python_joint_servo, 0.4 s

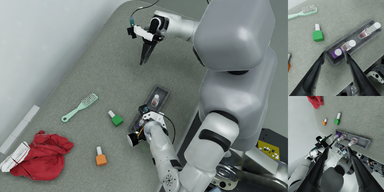R joints -51 -27 25 11 78 -29 86, 318 -82 202, 5 67 -74, -1 -74 -68, 41. L joints -20 38 -53 -9 -33 11 27, 253 83 73, 61 -44 -66, -62 -78 -5, 41. Camera 31 538 1131, 21 -46 -86, -91 -42 0
right.servo_j([-0.889, -0.466, 0.439, 0.190, 1.360, -0.515, 1.509])
right.gripper.move(0.041)
left.servo_j([-0.347, 0.655, -0.921, -0.152, -0.567, 0.193, 0.468])
left.gripper.move(0.041)

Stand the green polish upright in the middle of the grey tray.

left.servo_j([-0.678, 0.422, -0.871, 0.332, -0.731, 0.128, 0.777])
